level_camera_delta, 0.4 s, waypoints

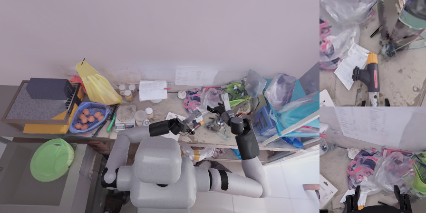R 338 957 545, -18 59 79, 97 -2 24, 70. L 205 1150 451, 46 86 22, 56 -9 -82, 41. Camera 1178, -2 87 49, 100 2 0

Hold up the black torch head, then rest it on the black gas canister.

L505511506501500503459
